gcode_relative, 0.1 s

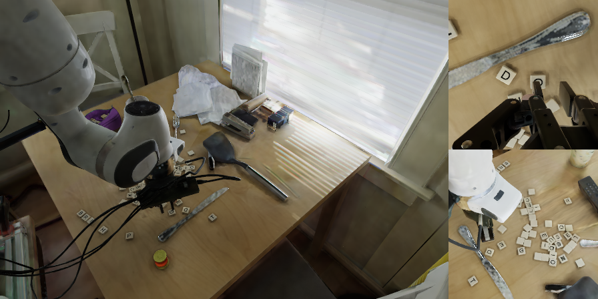R 432 129 37, -1 0 -100, -99 12 1, 26. Camera 352 -373 732, 33 63 -70, 88 -48 -1

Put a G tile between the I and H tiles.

G91 G1 X0.0 Y0.0 Z0.0 A0.0 B0.0 C0.0 S26.4
